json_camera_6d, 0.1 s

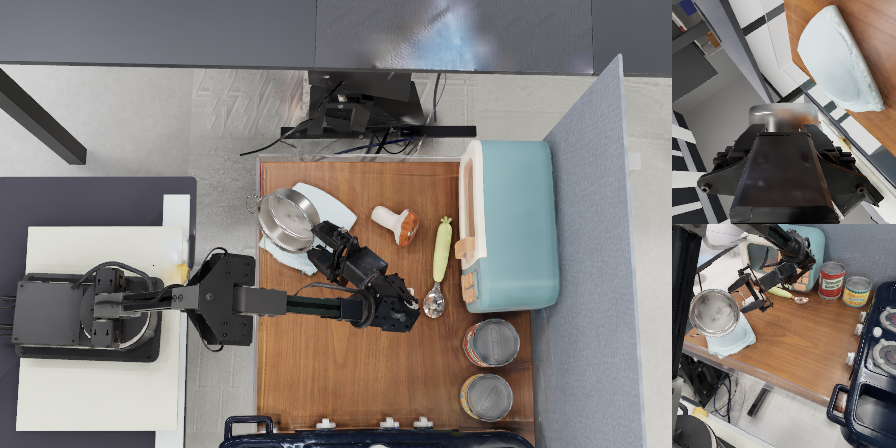R -20 26 1196, -69 -57 44, -16 72 68, 38. Camera 1288, 1 -18 -98
{"arm": {"position": [-0.020, 0.026, 1.196], "rotation": [0.703, -0.403, 0.586, -0.156, 0.716, 0.680], "gripper": 0.038}}

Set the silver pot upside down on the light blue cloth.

{"arm": {"position": [-0.018, 0.024, 1.191], "rotation": [0.728, -0.621, 0.291, 0.103, 0.518, 0.849], "gripper": 0.032}}
